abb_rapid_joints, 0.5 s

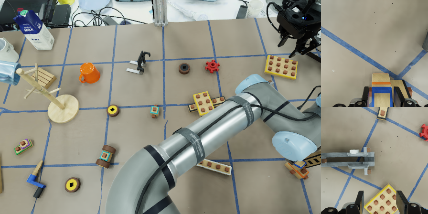R joints 74 -74 84 -101 -90 -133, 622 -413 247, 0 0 -100, 90 44 0, 49. L joints -146 -150 -42 -79 75 -92, 306 -446 65, -22 -14 -97, 58 -81 -2, 38. Camera 177 -20 802, 42 4 -91, -2 -100 -5
T_ROB_R: MoveAbsJ [73.7,-73.9,83.9,-101.4,-90.1,-132.8], vmax, fine, tool0;
T_ROB_R: g_MoveTo 49.2;
T_ROB_L: MoveAbsJ [-146.3,-149.5,-41.6,-78.7,75.1,-92.1], vmax, fine, tool0;
T_ROB_L: g_MoveTo 38.2;

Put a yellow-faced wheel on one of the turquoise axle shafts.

T_ROB_R: g_MoveTo 49.0;
T_ROB_L: MoveAbsJ [-146.1,-149.1,-41.3,-79.1,75.1,-92.0], vmax, fine, tool0;
T_ROB_L: g_MoveTo 38.3;
